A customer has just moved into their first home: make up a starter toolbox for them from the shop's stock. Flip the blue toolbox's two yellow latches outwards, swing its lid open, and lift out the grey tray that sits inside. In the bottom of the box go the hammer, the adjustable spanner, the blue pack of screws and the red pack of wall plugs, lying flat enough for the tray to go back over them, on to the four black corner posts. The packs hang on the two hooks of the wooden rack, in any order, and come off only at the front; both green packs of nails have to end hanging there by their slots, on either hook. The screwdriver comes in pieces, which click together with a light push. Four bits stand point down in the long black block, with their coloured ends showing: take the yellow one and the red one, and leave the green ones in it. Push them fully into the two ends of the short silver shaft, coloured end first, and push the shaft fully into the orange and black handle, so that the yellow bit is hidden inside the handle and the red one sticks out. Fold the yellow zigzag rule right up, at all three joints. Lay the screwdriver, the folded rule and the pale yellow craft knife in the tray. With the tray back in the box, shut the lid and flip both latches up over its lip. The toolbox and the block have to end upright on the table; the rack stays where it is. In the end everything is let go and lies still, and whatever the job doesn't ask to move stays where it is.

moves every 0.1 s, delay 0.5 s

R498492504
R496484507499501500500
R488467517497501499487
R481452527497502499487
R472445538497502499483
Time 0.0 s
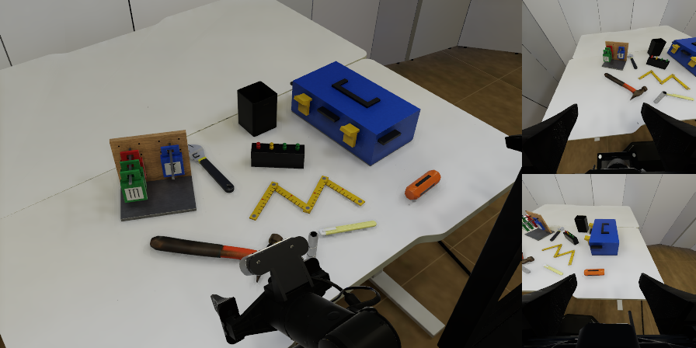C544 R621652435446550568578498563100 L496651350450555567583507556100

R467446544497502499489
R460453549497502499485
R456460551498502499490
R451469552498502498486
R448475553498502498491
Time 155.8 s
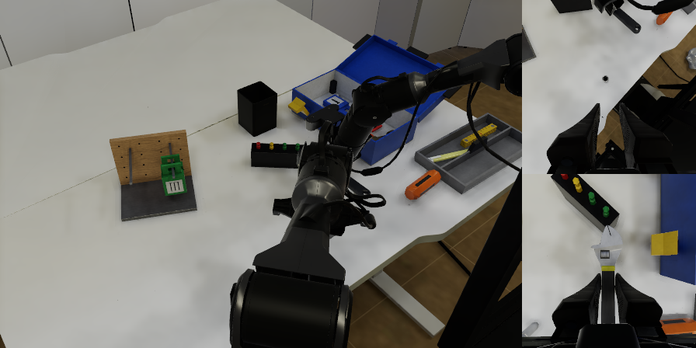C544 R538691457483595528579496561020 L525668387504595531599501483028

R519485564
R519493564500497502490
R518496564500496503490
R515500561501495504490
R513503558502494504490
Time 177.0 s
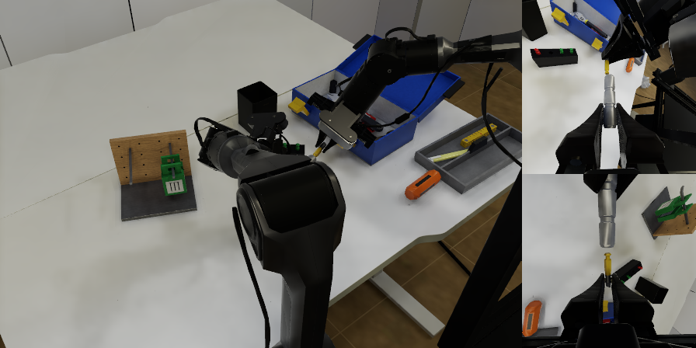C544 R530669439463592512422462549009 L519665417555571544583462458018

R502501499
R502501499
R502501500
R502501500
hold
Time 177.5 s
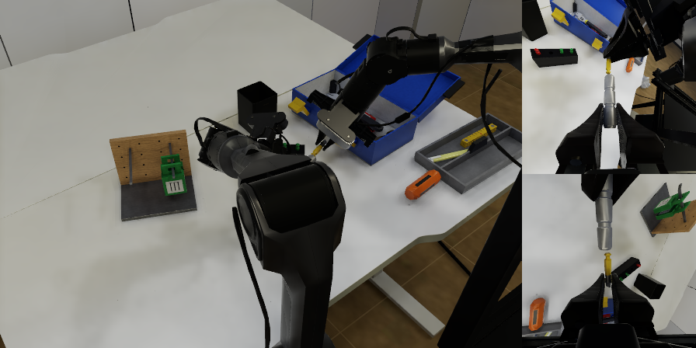C544 R530668438464592515422462550009 L519665417555571544583462458018

hold
hold
R500500499
R499500497
R498500495
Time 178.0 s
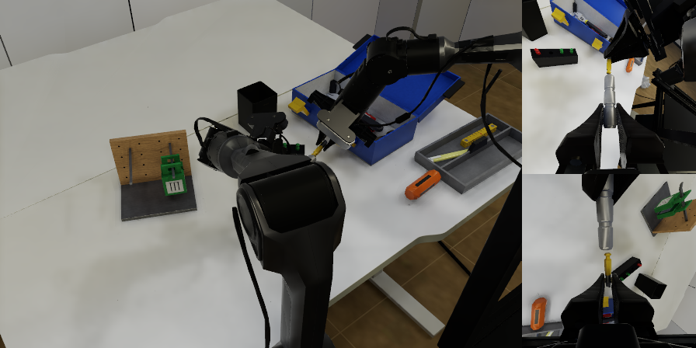C544 R530668438465592515423462551009 L519665417555571544583462458018

R496500493
R495499492
R495500492
R495501492
R494502492
R492502490
R491501487
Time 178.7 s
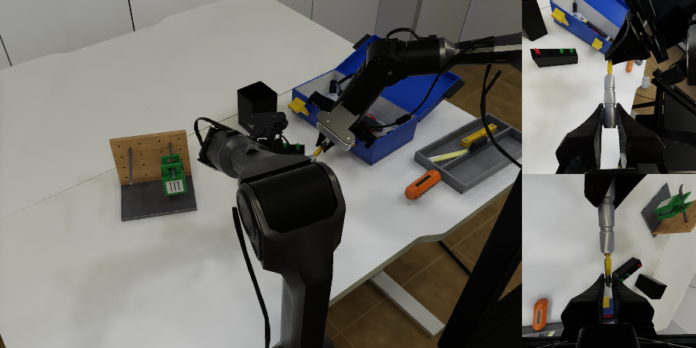C544 R530667436465592515423462551009 L519665417555571544583462458018

R491501485498498501492
R490500485498498502492
R490500485497498502492
R490500486497499502492
R490500485497499503492
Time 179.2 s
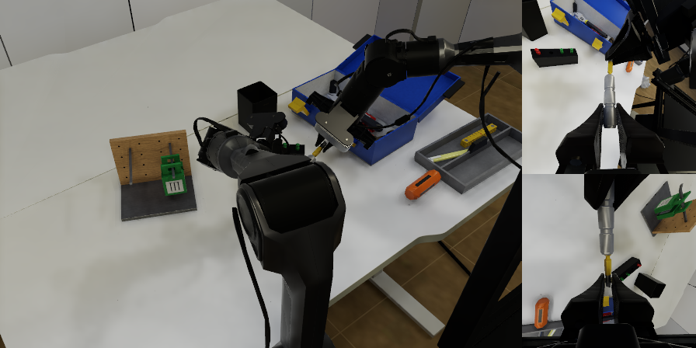C544 R529667436466593517423463551009 L518665417555571544583462458018

R490500484497499503492
R490500484497499503492
R489500482496498504492
R491500485497498503492
R492500489498498502492
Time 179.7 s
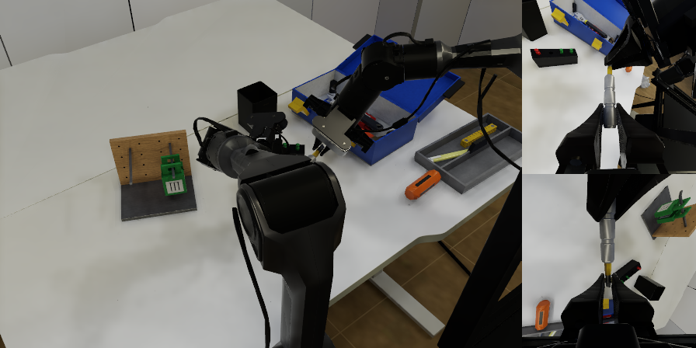C544 R528667433466593516422463551009 L518665417555571544582462458018

R493500491498498502492
R495500493499498501492
R496500496
R496500495
R495500495
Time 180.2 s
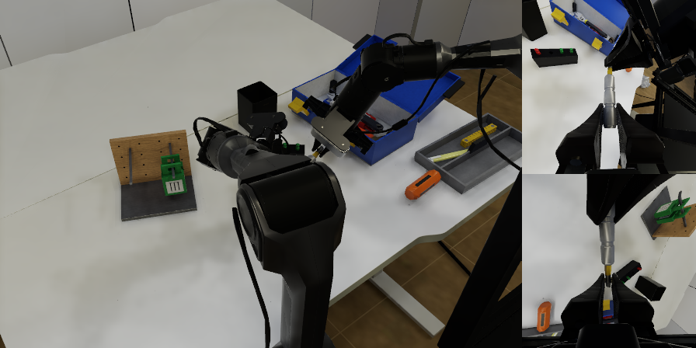C544 R528667433466593516423463552009 L518665417555571544582462458018

R495500495
R496500495
R495500495
R495500495
R496500495
R496500495
R496500496
R497500496
R497500496
R498500496
R498499497
R498500497
R498500498
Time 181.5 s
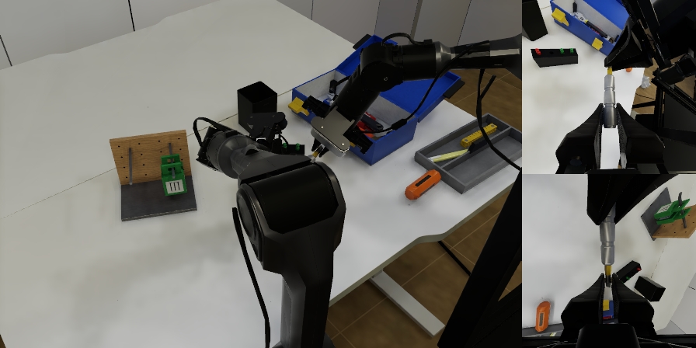C544 R527667433466593516422463551009 L518665417555571544583462458018

hold
hold
hold
R501500502
R502500504
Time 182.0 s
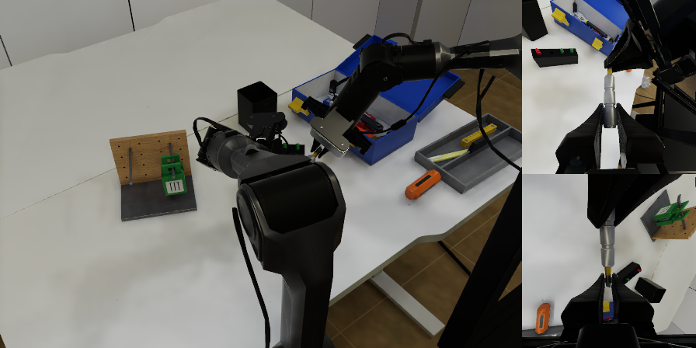C544 R527667432465593515422463551009 L518665417555571544583462458018

R502500503
R502500503
R502500503
R502500503
R502500503
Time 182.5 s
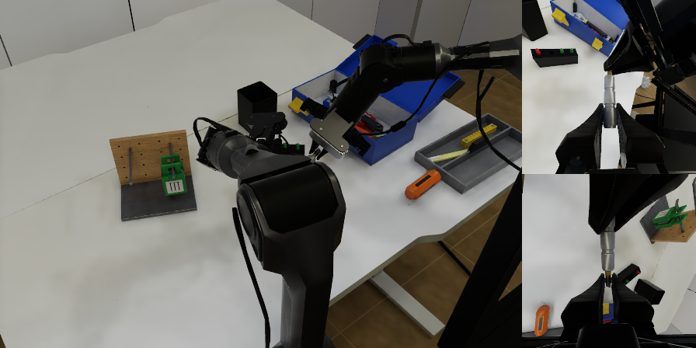C544 R526667431464592514422462551009 L518665417555571544583462458018

R502500503501501499516
R502500502501501499516
R502500502501501499513
R503502502
R503502502
R503502502
R502502502
R504496500
R505489498500500500500
R511481499497504500500
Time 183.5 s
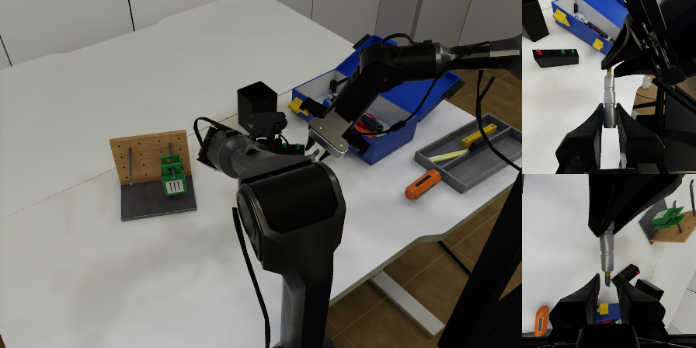C544 R526667431464592514423462551024 L518665418554571545583463458018

R516473500496509501500
R522485509490525502500
R526501519485539502500
R530516527482550502507
R534524529480554501507
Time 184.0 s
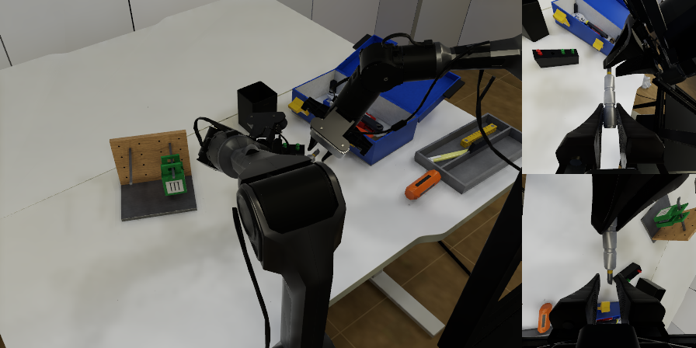C544 R528665431466593515423464552024 L518665418554571545583463458018

R535525527481556502506
R534523525482557504500
R533522522484557504505
R533522521485557504500
R534522519486557504505
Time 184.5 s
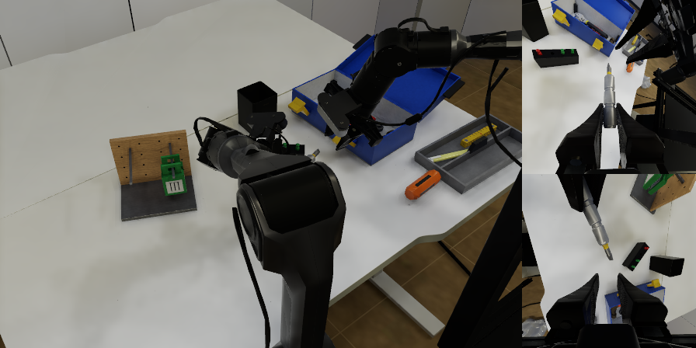C544 R537665438473595516459474587030 L518665418554571545583463458018

R536522517486558504500
R537521515487558504505
R537521513488558504500
R538520511489558503500
R538521509490558503500
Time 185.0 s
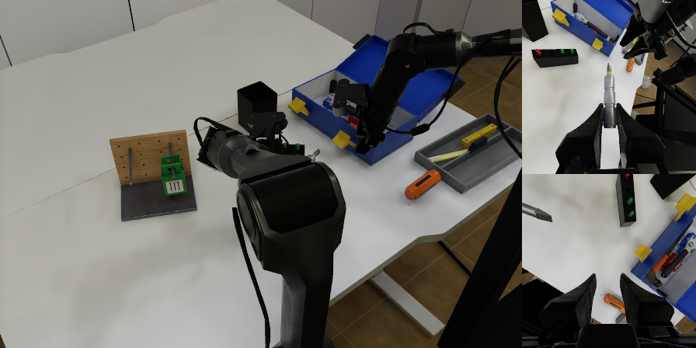C544 R552674449484598514535492593038 L518665417554571544583463458018

R539520506491559502506
R539520504491559502506
R539520501492559501506
R539520499493559501500
R538518497494557500500
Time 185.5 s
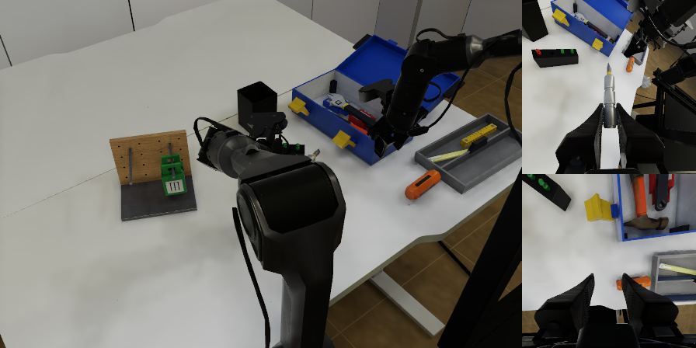C544 R568683455493599510592503539042 L518665417554571544583463458018

R536517496494555500500
R527513496495543500500
R520510496497532500500
R510506497498517501500
R505503498499509501500
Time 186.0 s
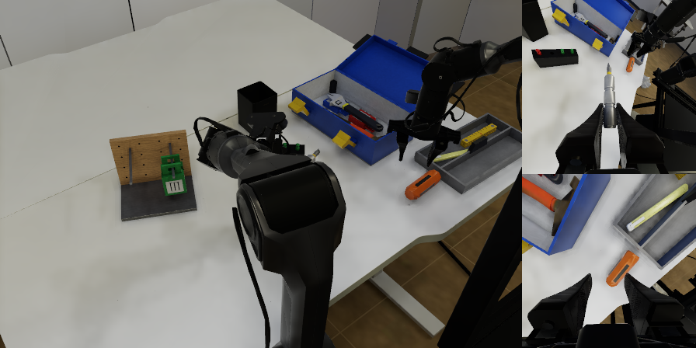C544 R586691456500600504592501460050 L518665417554571544583463458018

R502502498500504501500
R501501499
hold
R500501498
hold
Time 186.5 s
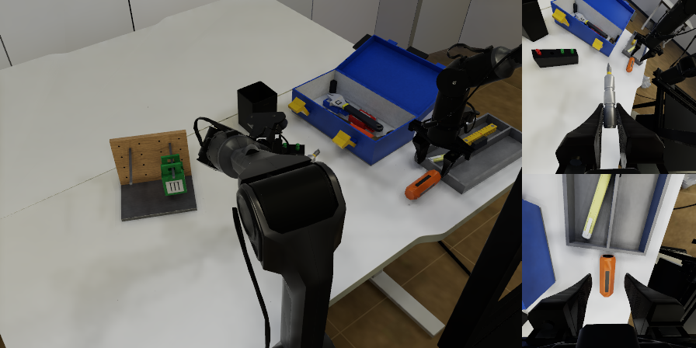C544 R595694455503600500568498427050 L518665417554571544583463458018

hold
hold
hold
hold
R500508500 L509499499500501499490
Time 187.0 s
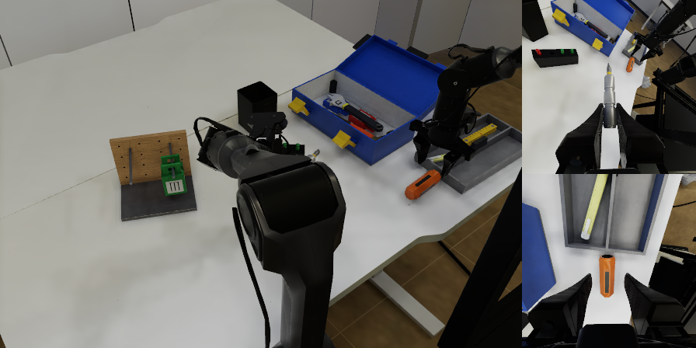C544 R595694455502600500567499426050 L518665417554571544583463458018

R499515500500500501500 L518498497499502497490
R498525501 L540494493498506493490
R498533500499500501500 L558491489498509490490
R499532500 L569488483498510488490
R500526500 L572486478497511487490
R500516501 L560487486498508490490
R501509500 L548489497499506493490
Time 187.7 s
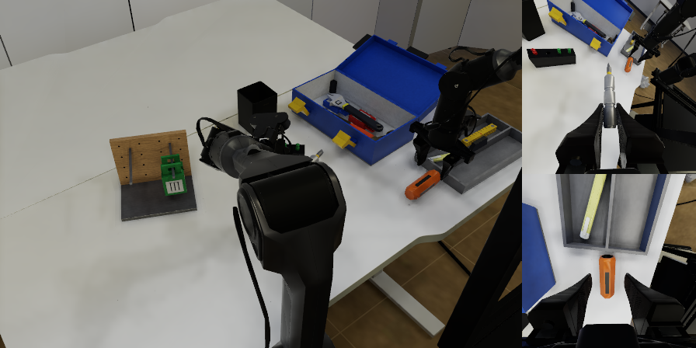C544 R595697455501600501566500425050 L521665417556570543582461457018

R501505500 L532492507500503496490
R502504499 L522495514
R502504499 L511498514
R502504499 L505499509
R502504499499499499460 L502499505
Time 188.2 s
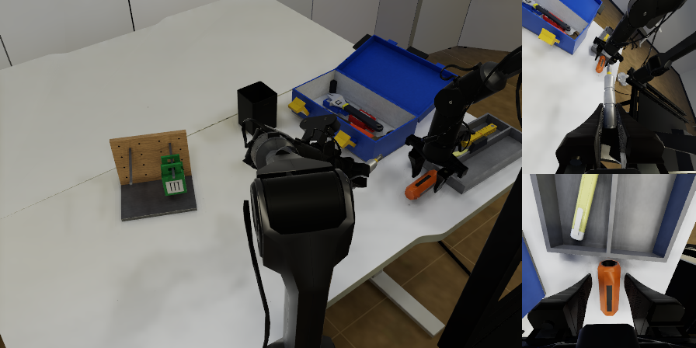C544 R594706456499600501565502424050 L548662411573562530567446449018

R501503499499500499460 L501498504
R500493500500499500464 L501498504
R501485499500499499469 L501498504
R501470500504486498469 L501499503
R500456501509474497469
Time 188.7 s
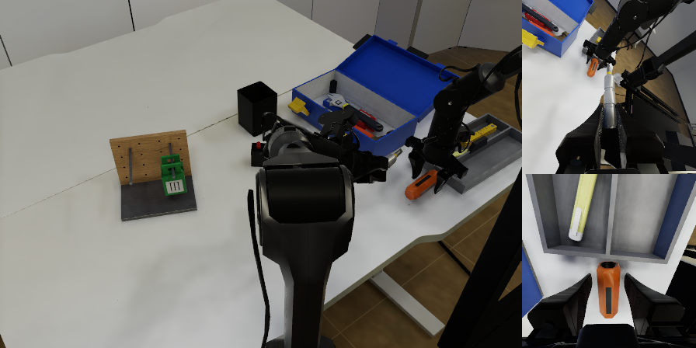C544 R594706455500600500566500425037 L553661414574561529566444449018

R499451504515459495490
R499452506518450492490
R497455509521446490490
R495455511523446489490
R491456512525446489490
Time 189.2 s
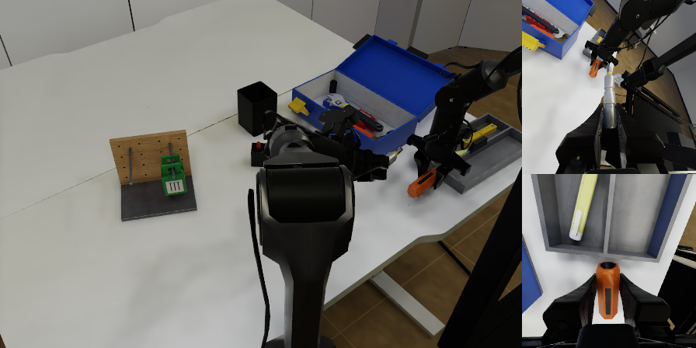C544 R595701455501600502573501431032 L553661415573561530566445449018

R488455513526447489490
R483456512526448489490
R480457510527448489490
R478459505528449489490
R476460502529449489490
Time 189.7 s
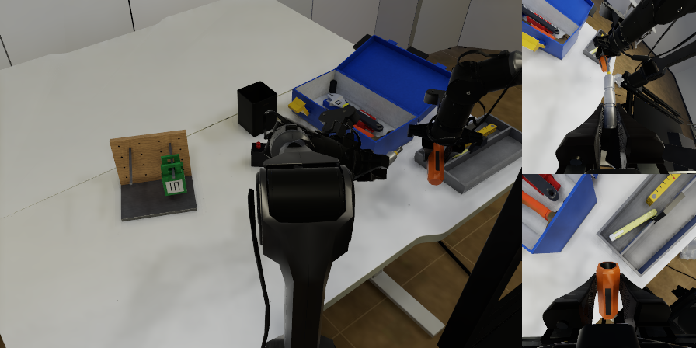C544 R592685456502596528600499497032 L553661415573561530566446449018

R474464496529450488490
R471465492529450488490
R470469486530450488490
R471472482531450487490
R473477476531450486490
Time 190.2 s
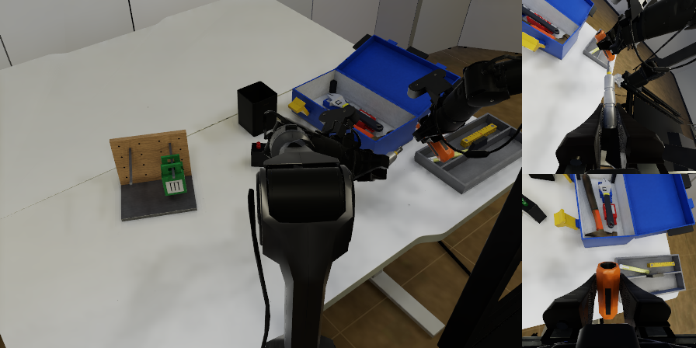C544 R584671457486583554576474559032 L553661415573561530566446449018

R474481472532451486490
R478489469531453485490
R482495468531454485490
R488499473525464487490
R491500479519472490490
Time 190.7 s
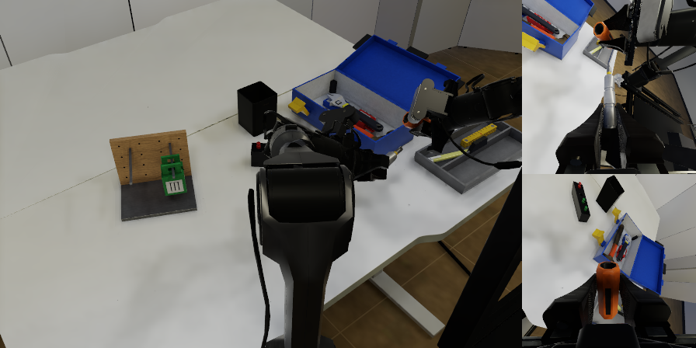C544 R575663451460566563516437576032 L553661415573561530566446449018

R494497487511484496490
R496493493506492500490
R497491497503496503490
R497491498502498503490
R497491499502498503490
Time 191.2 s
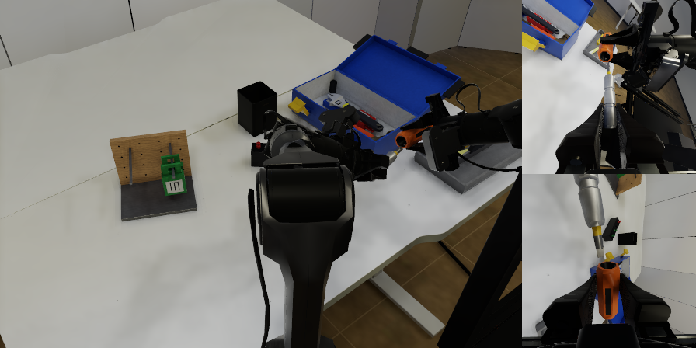C544 R570665439439558554461419544032 L553661415573561530566446449018

R497491498501498503490
R497492499501499503490
R498494499
R498496499
R499498500
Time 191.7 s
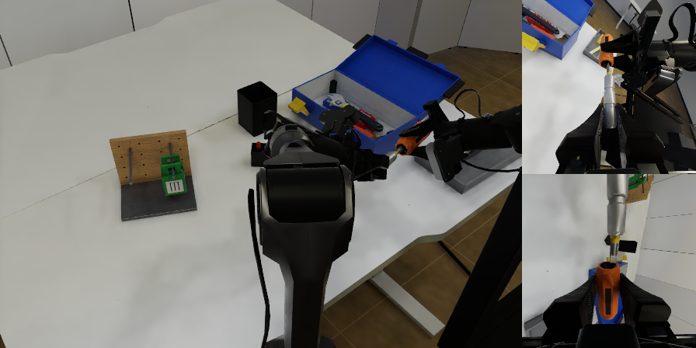C544 R570666438437557553457418538032 L553661415573561530566446449018

hold
hold
hold
hold
L503501503
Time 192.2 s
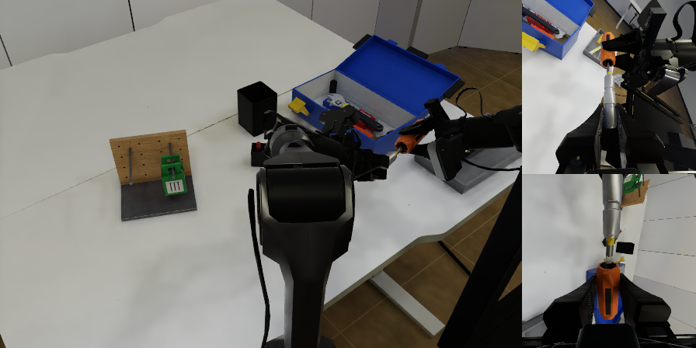C544 R569664437436555553458417536032 L553661415573561530566446449018

L506501506
L510502512
L512502516500499499490
L511502515
L510502513500499498490
L506501508
L503500504
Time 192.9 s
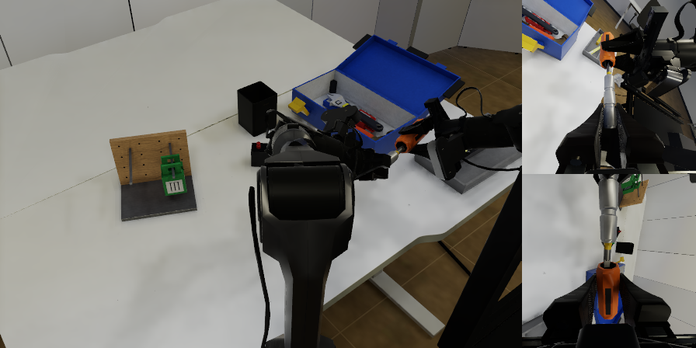C544 R569664437435555553459417537032 L555661416574561530566446448018

hold
hold
hold
hold
L501499502
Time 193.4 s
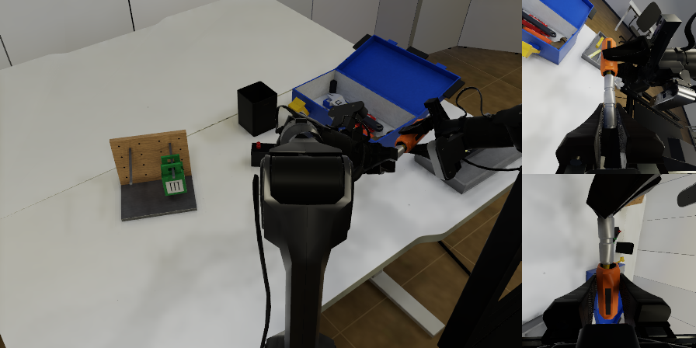C544 R569664437435555553459417537032 L559662421575559530565444449018

L502500503
L503500505
L504500506
L504500505
L504500505
L505500506
L505500507500501501490
R499500498 L506500507
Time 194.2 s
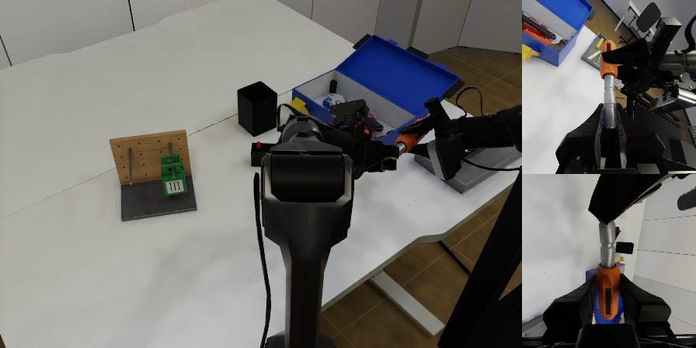C544 R569664437435555553459417537032 L560662422575559531565444449018

R498500497 L506500507
R498500498 L506500506
R499500498 L506500506
L506500506
L504500504
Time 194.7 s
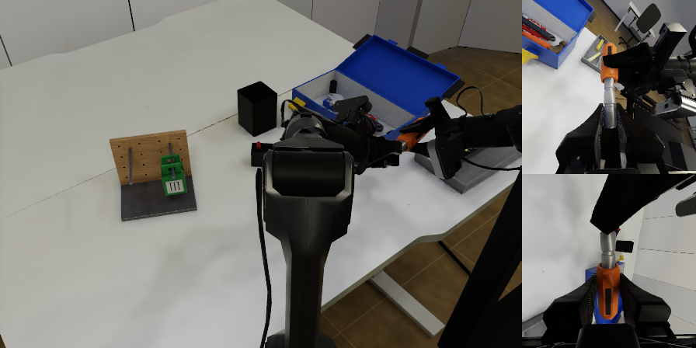C544 R569664438436555554459416536032 L561661425575559531565444449018

L504500505501502501490
L504501506
L505500507
L504500506
L503500504
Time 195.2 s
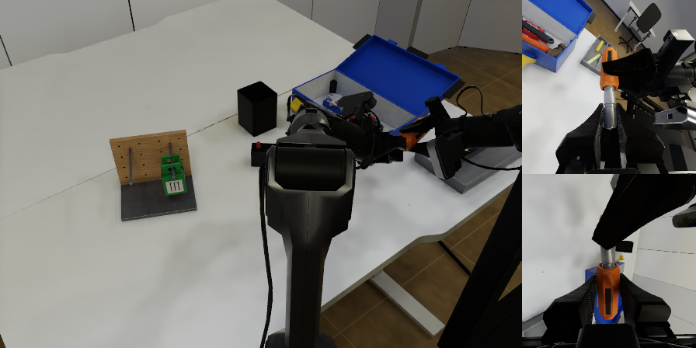C544 R569664438436555554459416536032 L564661428575559530565444449018

R499501498 L504500505501502500490
R499501497 L504500507502502499490
R498501497 L505500508
R497500496 L502499504
R496499495499497501490 L500499500500499500490
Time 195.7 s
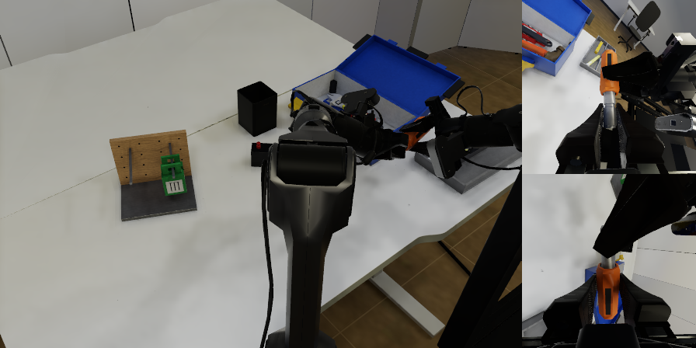C544 R570663439437555555459416536032 L565661430575560529565445447018

R495499494499497501490 L499499497
R495499494499497501490 L498499495499498500490
R496499495499497501490 L497499492499497501490
R497499496 L498499493
R498499498 L499499495
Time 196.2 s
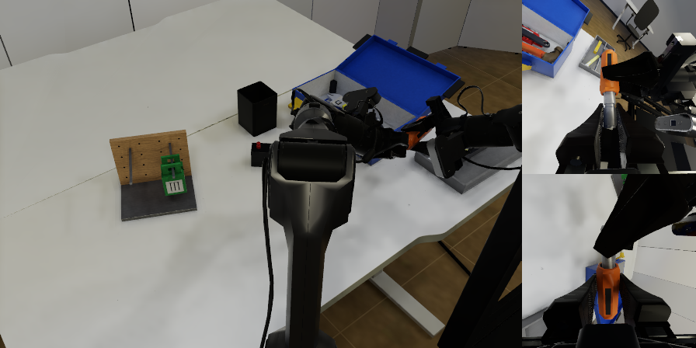C544 R571664440438555556459416537032 L566662431575559528563445446018

L500498497
R500498501 L500498498
R500498502 L500498499
R500498502 L500498499
R500499502
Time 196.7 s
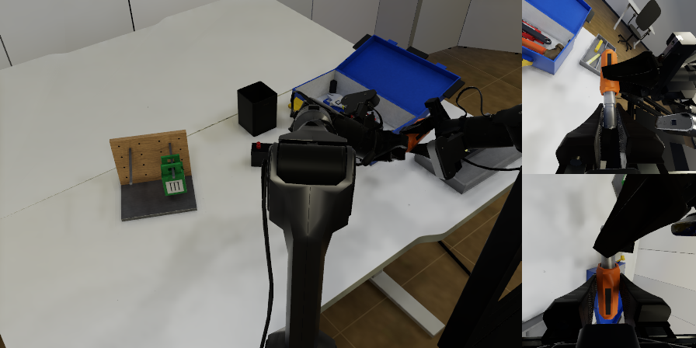C544 R569664438436556553458417537032 L565662429575560529565444448018

R500499501
hold
hold
hold
L501500499499501500516
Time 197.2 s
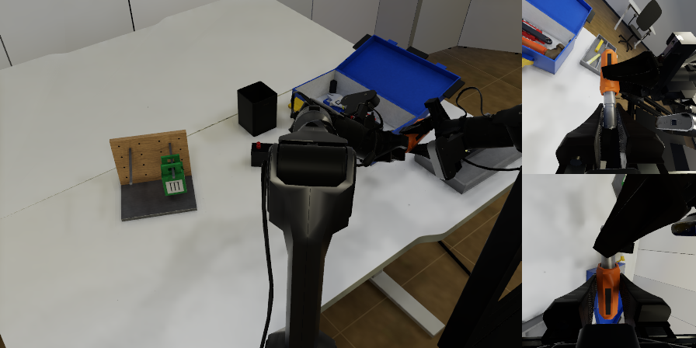C544 R569664438436555553458417537032 L565662429574560529565445448018

L501500499499501500516
L501500500500501500513
R504501504
R505501506501503499490 L498501501
R504501506501503499490 L498501500
R504501505 L492497498
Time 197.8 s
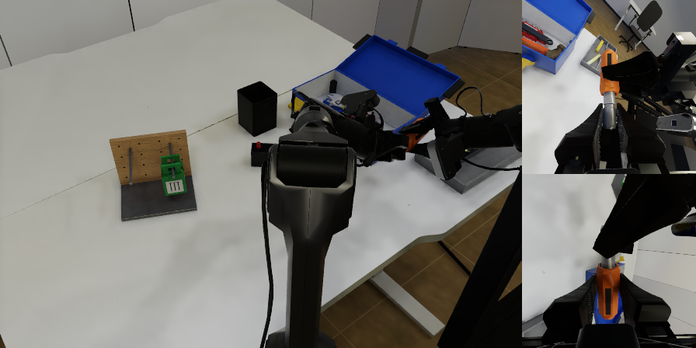C544 R568664436434555551458417536032 L565662429574560530565445448032

R503501503 L486494496500499500500
R502501502 L475491497500498502500
R502502501 L464490499499496504500
L457506513498492509500
L454520529498488513500
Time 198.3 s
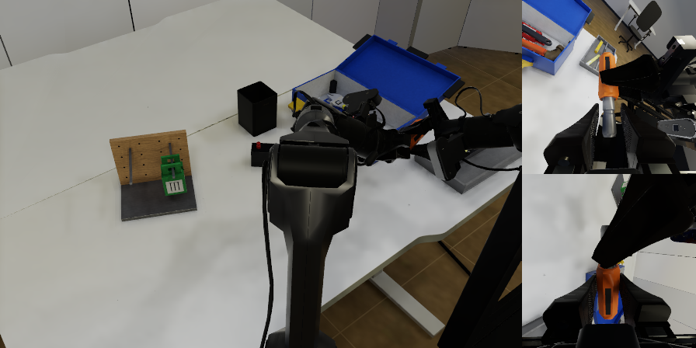C544 R568663437434555552459416536032 L565661429574560530565445448032

L450530541499485516500
L447537547499483518500
L443538548500482518494
L441536548501482518494
L439532548503482517494
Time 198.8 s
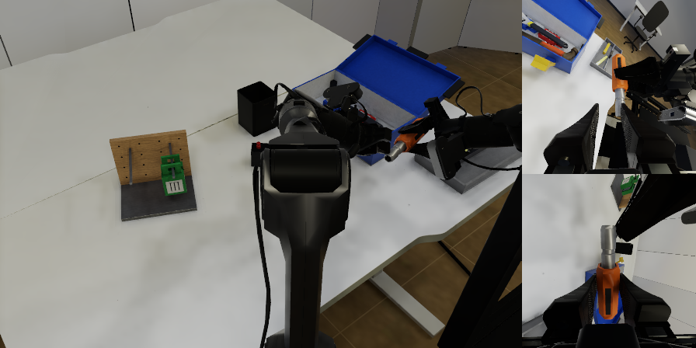C544 R569663437435555553459416536032 L552659432568565534572450452032

L438530547505482517500
L436527546506483517500
L435525546507483516500
L436521544508484516500
L437518542509485515500
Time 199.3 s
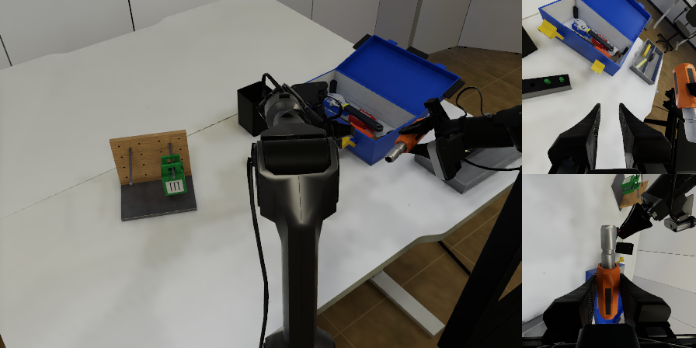C544 R569664437435555553458417536032 L532673450541578547591470470026

L450513532508489512495
L463509523507492509495
L479506513504495505500
L489503507503497502500
L493502504
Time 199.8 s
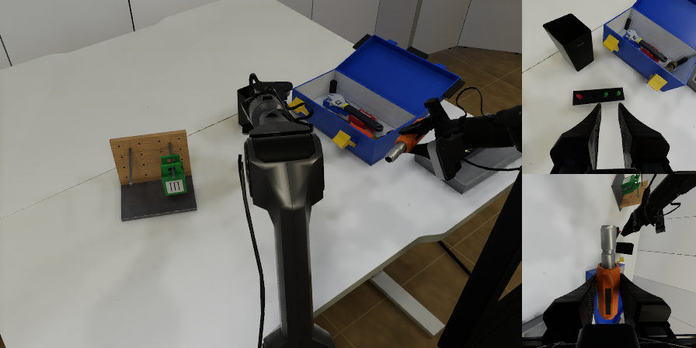C544 R569664437435555553458417536032 L508683468512579560599493489025

L495502503
L495502502
L495503502
L496503501
L498502501
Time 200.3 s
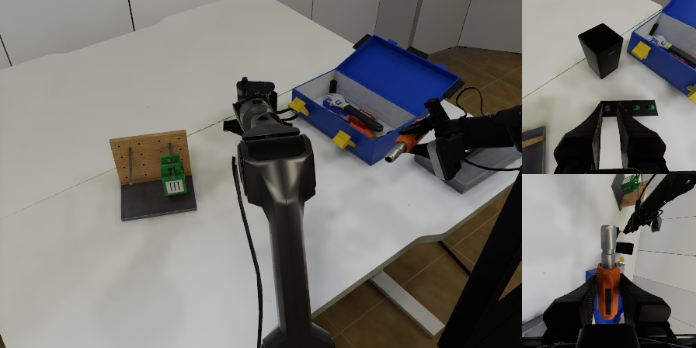C544 R569664437435555553458417536032 L500685473503576564600500495020

hold
hold
hold
hold
hold
